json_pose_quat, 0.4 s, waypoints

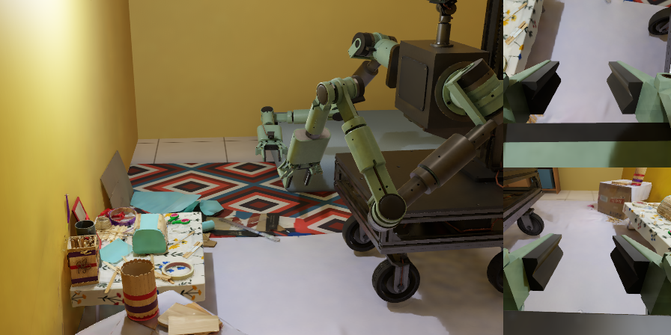R 506 -367 140, 9 95 -31, 100 -9 0, 48. L 539 235 279, 8 -50 -86, -98 -17 0, 47. Base. Head 0 34. Camera 865 1725 876, -12 -93 -34, -99 13 0
{"right": {"position": [0.506, -0.367, 0.140], "rotation": [0.395, -0.598, -0.546, -0.434], "gripper": 0.048}, "left": {"position": [0.539, 0.235, 0.279], "rotation": [0.169, 0.740, -0.620, 0.198], "gripper": 0.047}, "base": [0.000, 0.000, 0.000], "head": [0.000, 0.588]}

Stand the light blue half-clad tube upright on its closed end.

{"right": {"rotation": [0.394, -0.599, -0.546, -0.433], "gripper": 0.050}, "left": {"rotation": [0.170, 0.740, -0.620, 0.199], "gripper": 0.050}, "base": [0.020, 0.003, 0.000]}
